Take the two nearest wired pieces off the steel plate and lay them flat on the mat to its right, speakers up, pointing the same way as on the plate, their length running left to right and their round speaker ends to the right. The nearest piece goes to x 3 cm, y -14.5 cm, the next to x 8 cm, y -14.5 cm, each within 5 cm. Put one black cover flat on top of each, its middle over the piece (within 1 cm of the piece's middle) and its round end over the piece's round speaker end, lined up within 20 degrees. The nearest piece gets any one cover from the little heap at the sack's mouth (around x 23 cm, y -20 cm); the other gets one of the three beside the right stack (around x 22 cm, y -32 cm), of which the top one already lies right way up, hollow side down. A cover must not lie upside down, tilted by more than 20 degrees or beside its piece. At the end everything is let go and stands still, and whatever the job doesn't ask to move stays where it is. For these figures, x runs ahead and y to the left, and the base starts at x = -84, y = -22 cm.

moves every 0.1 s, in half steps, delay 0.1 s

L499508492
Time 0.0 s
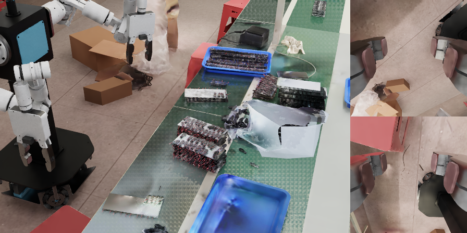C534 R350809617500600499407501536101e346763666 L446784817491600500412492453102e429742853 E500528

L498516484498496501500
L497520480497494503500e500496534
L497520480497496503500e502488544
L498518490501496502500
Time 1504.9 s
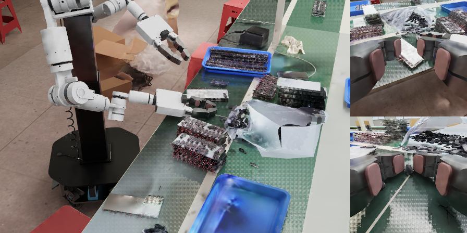C534 R544778677597522504503503400020e387720617 L508739730567546441432504426046e379726843 E500528

hold
hold
hold
hold
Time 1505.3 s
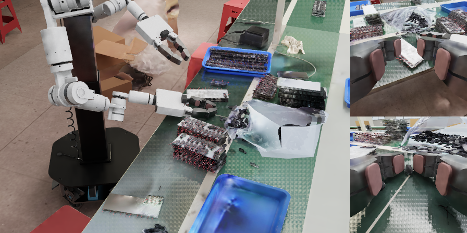C534 R544778677597522504503503400020e387720617 L508739730567546441432504426046e379726843 E500528

hold
hold
hold
hold
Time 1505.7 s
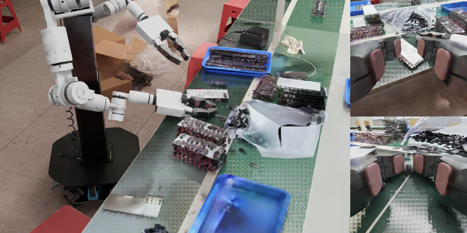C534 R544778677597522504503503400020e387720617 L508739730567546441432504426047e379726843 E500528

hold
hold
hold
hold
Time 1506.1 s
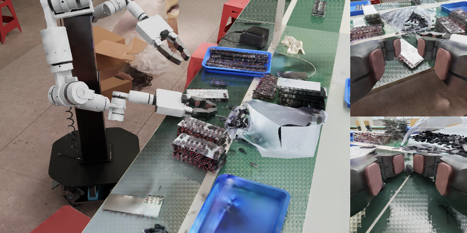C534 R544778677597522504503503400020e387720617 L508739730567546441432504426047e379726843 E500528

hold
hold
hold
hold
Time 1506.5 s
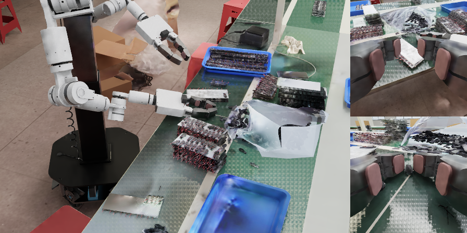C534 R544778677597522504503503400020e387720617 L508739730567546441432504426047e379726843 E500528

hold
hold
hold
hold
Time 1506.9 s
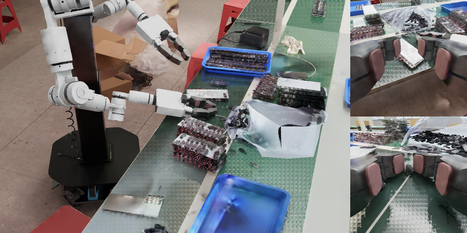C534 R544778677597522504503503400020e387720617 L508739730567546441432504426048e379726843 E500528

hold
hold
hold
R500498500
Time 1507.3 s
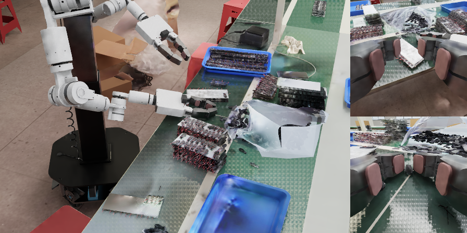C534 R544778677597522504503503400020e387720617 L508739730567546441432504426048e379726843 E500528

hold
R500498498
hold
hold
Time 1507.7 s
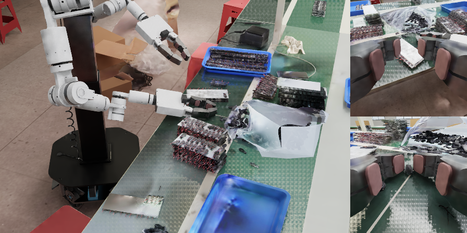C534 R544778677597522504504503400020e387720617 L508739730567546441432504426048e379726843 E500528

hold
hold
hold
hold
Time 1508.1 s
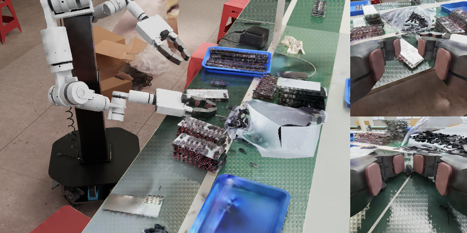C534 R544777678597522504504503400020e387720617 L508739730567546441432504426047e379726843 E500528

hold
hold
hold
hold
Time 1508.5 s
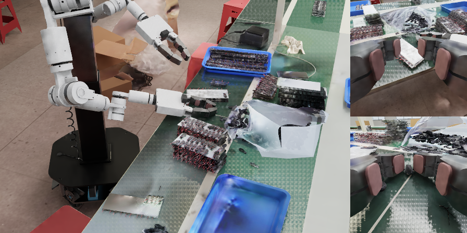C534 R544777678597522504504503400020e387720617 L508739730567546441432504426047e379726843 E500528

hold
hold
hold
hold
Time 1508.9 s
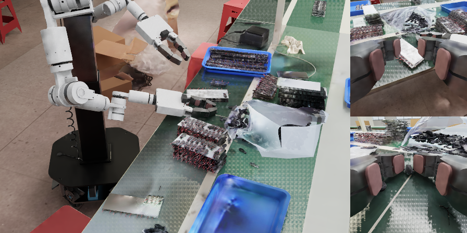C534 R544777678597522504504503400020e387720617 L508739730567546441432504426047e379726843 E500528

hold
hold
hold
hold
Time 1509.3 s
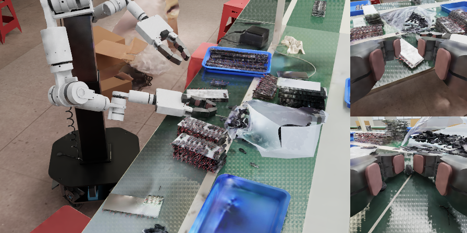C534 R544777678597522504504503400020e387720617 L508739730567546441432504426046e379726843 E500528

hold
hold
hold
hold
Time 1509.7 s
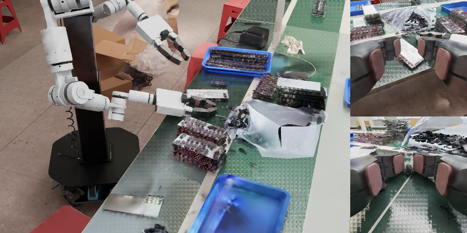C534 R544777678597522504504503400020e387720617 L508739730567546441432504426048e379726843 E500528

hold
hold
hold
hold
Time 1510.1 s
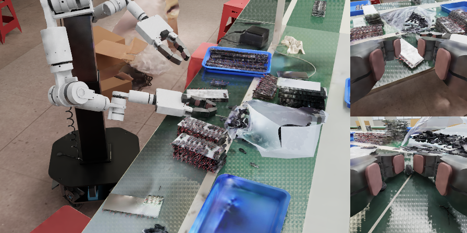C534 R544777678597522504504503400020e387720617 L508739730567546441432504426046e379726843 E500528

hold
hold
hold
hold
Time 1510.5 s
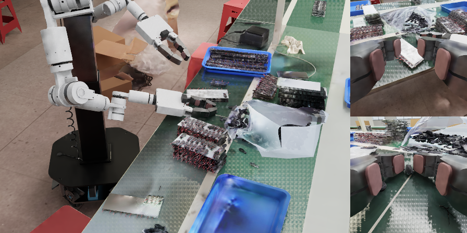C534 R544777678597522504504503400020e387720617 L508739730567546441432504426046e379726843 E500528

hold
hold
hold
hold
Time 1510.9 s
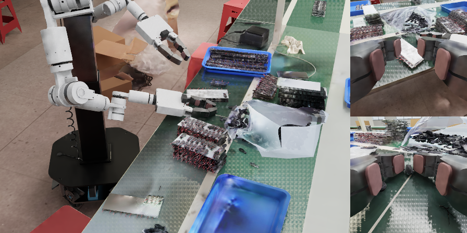C534 R544777678597522504504503400020e387720617 L508739730567546441432504426045e379726843 E500528

hold
hold
hold
hold
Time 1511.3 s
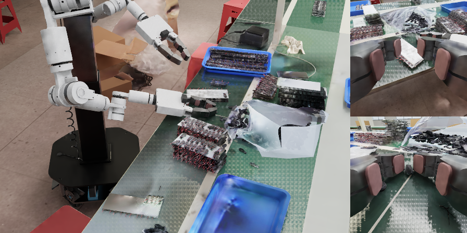C534 R544777678597522504504503400020e387720617 L508739730567546441432504426045e379726843 E500528

hold
hold
hold
hold
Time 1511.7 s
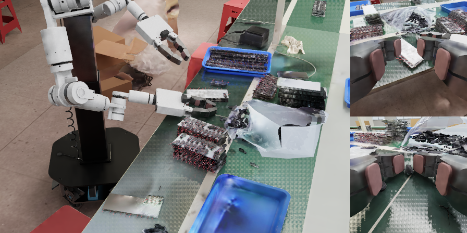C534 R544777678597522504504503400020e387720617 L508739730567546441432504426045e379726843 E500528

hold
hold
hold
hold
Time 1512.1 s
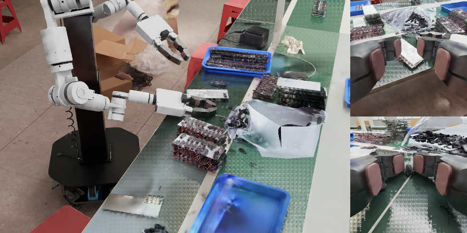C534 R544777678597522504504503400020e387720617 L508739730567546441432504426045e379726843 E500528

hold
hold
hold
hold
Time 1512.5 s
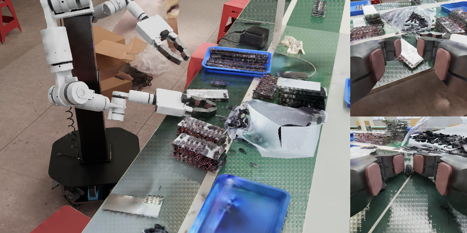C534 R544777678597522504504503400020e387720617 L508739730567546441432504426046e379726843 E500528

hold
hold
hold
hold
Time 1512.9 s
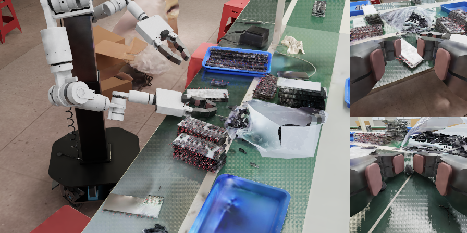C534 R544777678597522504504503400020e387720617 L508739730567546441432504426044e379726843 E500528

hold
hold
hold
hold
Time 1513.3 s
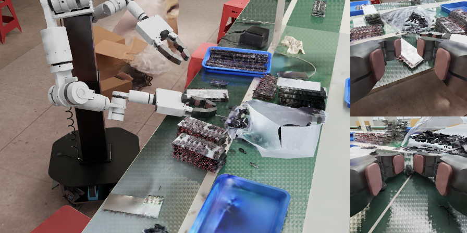C534 R544777678597522504504503400020e387720617 L508739730567546441432504426044e379726843 E500528

hold
hold
hold
hold
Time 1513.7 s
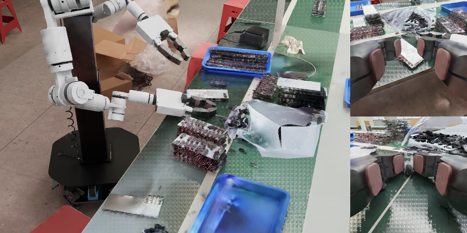C534 R544777678597522504504503400020e387720617 L508739730567546441432504426046e379726843 E500528

hold
hold
hold
hold
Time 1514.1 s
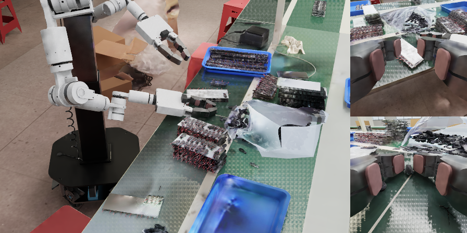C534 R544777678597522504504503400020e387720617 L508739730567546441432504426047e379726843 E500528

hold
hold
hold
hold
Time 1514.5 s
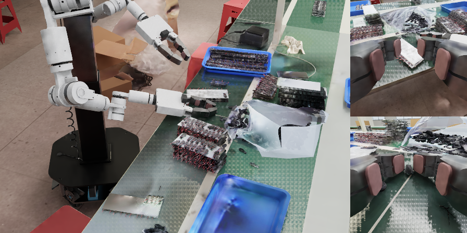C534 R544777678597522504504503400020e387720617 L508739730567546441432504426047e379726843 E500528

hold
hold
hold
hold
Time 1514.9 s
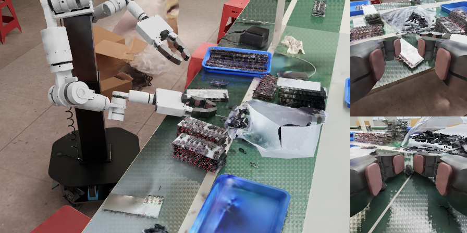C534 R544777678597522504504503400020e387720617 L508739730567546441432504426047e379726843 E500528

hold
hold
hold
hold
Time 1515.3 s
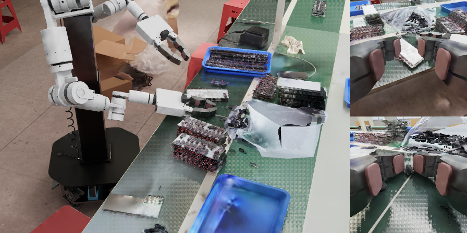C534 R544777678597522504504503400020e387720617 L508739730567546441432504426048e379726843 E500528

hold
hold
hold
hold
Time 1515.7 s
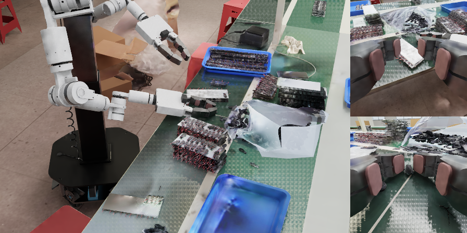C534 R544777678597522504504503400020e387720617 L508739730567546441432504426048e379726843 E500528

hold
hold
hold
hold
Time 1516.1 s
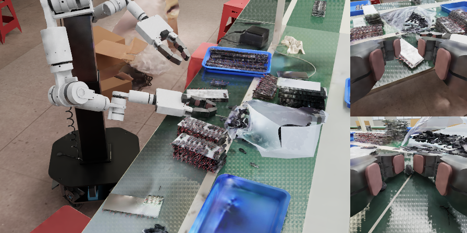C534 R544777678597522504504503400020e387720617 L508739730567546441432504426048e379726843 E500528

hold
hold
hold
hold
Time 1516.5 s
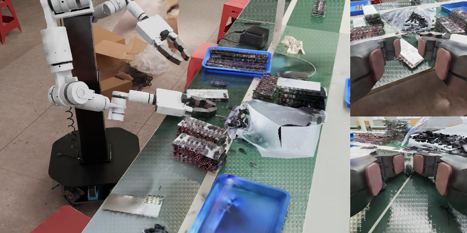C534 R544777678597522504504503400020e387720617 L508739730567546441432504426047e379726843 E500528

hold
hold
hold
hold
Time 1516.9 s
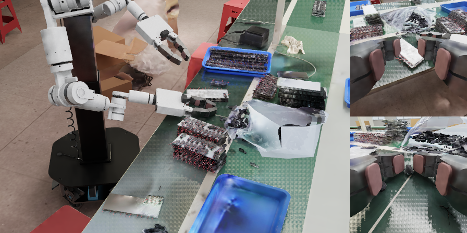C534 R544777678597522504504503400020e387720617 L508739730567546441432504426048e379726843 E500528

hold
hold
hold
hold
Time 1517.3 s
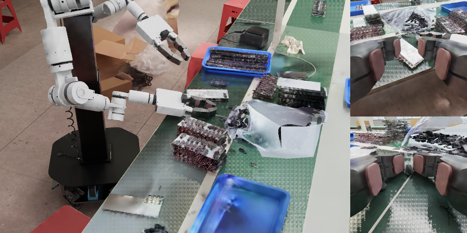C534 R544777678597522504504503400020e387720617 L508739730567546441432504426047e379726843 E500528

hold
hold
hold
hold
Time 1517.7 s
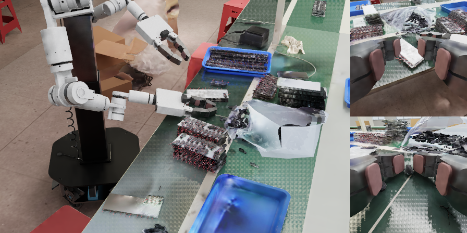C534 R544777678597522504504503400020e387720617 L508739730567546441432504426047e379726843 E500528

hold
hold
hold
hold
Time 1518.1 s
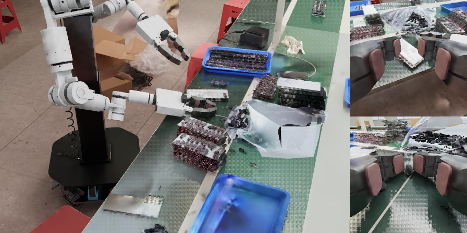C534 R544777678597522504504503400020e387720617 L508739730567546441432504426046e379726843 E500528

hold
hold
hold
hold
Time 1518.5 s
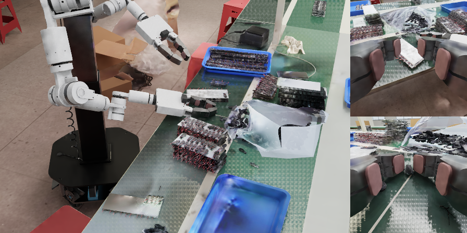C534 R544777678597522504504503400020e387720617 L508739730567546441432504426046e379726843 E500528

hold
hold
hold
hold
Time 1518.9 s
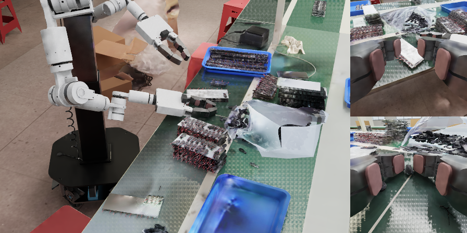C534 R544777678597522504504503400020e387720617 L508739730567546441432504426045e379726843 E500528

hold
hold
hold
hold
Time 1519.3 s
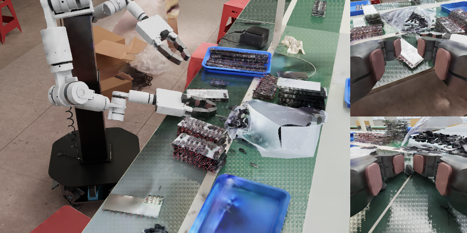C534 R544777678597522504504503400020e387720617 L508739730567546441432504426046e379726843 E500528

hold
R500496500
R500494502
R500486500
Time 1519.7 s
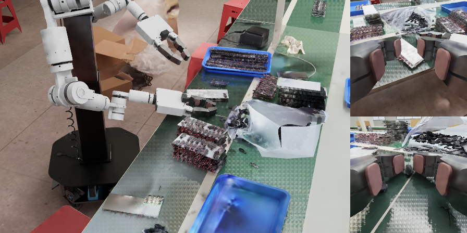C534 R544777678597522504504503400020e386720617 L508739730567546441432504426045e379726843 E500528

R500480500
R500488500
hold
hold
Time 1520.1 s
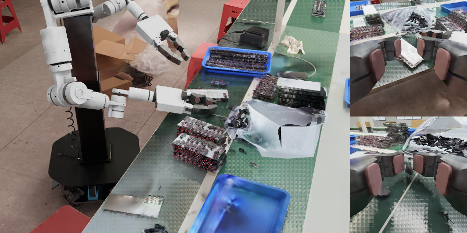C534 R544774678597522505504503400020e386720616 L508739730567546441432504426045e379726843 E500528

hold
hold
hold
hold
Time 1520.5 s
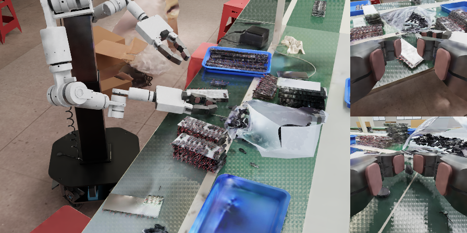C534 R544774678597522504504503400020e386720616 L508739730567546441432504426045e379726843 E500528

hold
hold
hold
hold
